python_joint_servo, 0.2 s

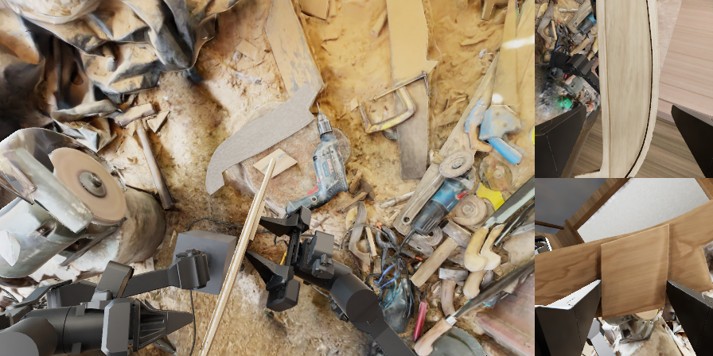R joints 50 32 16 35 -21 43, 120 49 349, 28 91 31, 83 -7 -56, 61. L joints -68 22 86 -80 10 -102, -7 130 423, 19 -94 -27, 30 -21 93, 86. Camera 161 37 903, 12 2 -99, 18 -98 0
right.servo_j([0.881, 0.558, 0.285, 0.609, -0.367, 0.749])
right.gripper.move(0.061)
left.servo_j([-1.190, 0.385, 1.496, -1.392, 0.166, -1.778])
left.gripper.move(0.086)

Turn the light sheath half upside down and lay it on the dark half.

right.servo_j([0.882, 0.554, 0.286, 0.612, -0.366, 0.757])
right.gripper.move(0.046)
